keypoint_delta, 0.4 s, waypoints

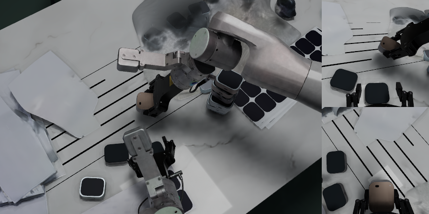R -26 793 402, -51 86 1, 2 0 100, 46. L -25 797 283, -18 57 80, 92 -20 35, 70. Camera 864, 0 90 44, 100 0 0

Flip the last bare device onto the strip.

R551465473431429518422427428 L440462470553416515571495542
